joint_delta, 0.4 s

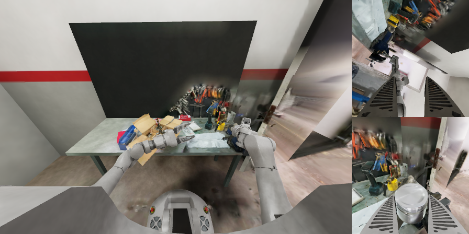R joints -84 -3 12 -121 20 -55 -32, 379 -453 237, 77 -46 -45, -51 -86 0, 84. L joints 72 18 15 -68 -151 63 23, 290 -73 309, 36 -92 13, 42 28 86, 77. Base. Camera -230 24 703, 87 0 -49, -1 -100 -1

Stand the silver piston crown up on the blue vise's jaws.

R500480522526503518527460 L489504506516500509493502 B500500500
